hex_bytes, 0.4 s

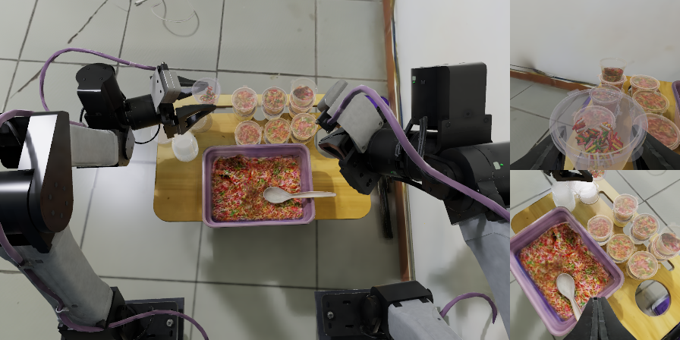R 115 492 195, -55 74 39, 59 2 80, 0. L -85 605 335, 94 10 32, 32 -1 -95, 44. Camera 727, 2 95 30, 100 -2 0

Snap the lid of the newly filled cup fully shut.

7DD8317C87C97F7834FFF7F37BF82E7F180680885A
